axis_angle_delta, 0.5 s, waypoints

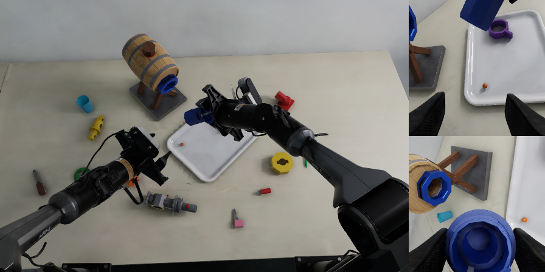R 401 -22 185, 50 55 -67, -46 -49 -74, 62. L 321 109 151, 66 -47 -58, -70 -67 -26, 60. Camera 2 -4 857, 44 -1 -90, -3 -100 0

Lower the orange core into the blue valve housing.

right gripper: 4.9
left position: 5.4 -7.3 3.4; rotation: 0.18 -0.65 -0.74 29.2; gripper: 6.1
